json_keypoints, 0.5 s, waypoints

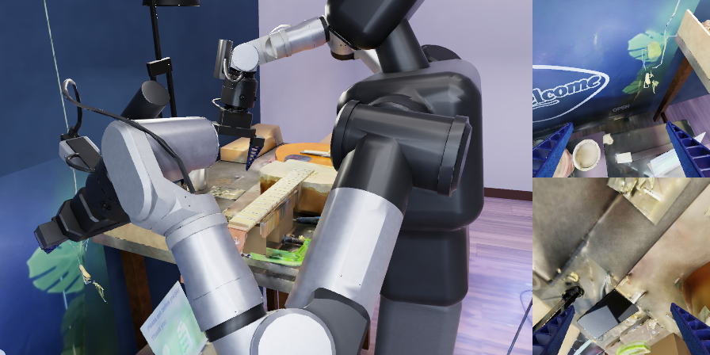R 469 -206 138, 17 11 -98, -74 -64 -20, 102. L 437 327 185, 77 -19 -61, -26 -97 -2, 103. Camera -76 765 502, 38 -86 -34, -91 -41 0
{"right": {"points": [448.6, -219.1, 255.6, 514.1, -167.0, 150.0, 423.1, -245.4, 126.0]}, "left": {"points": [344.6, 350.0, 258.4, 420.8, 267.4, 183.7, 452.5, 386.6, 186.1]}}

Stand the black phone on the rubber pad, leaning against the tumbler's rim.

{"right": {"points": [433.3, -139.5, 215.2, 499.7, -110.9, 101.3, 376.7, -118.2, 94.6]}}
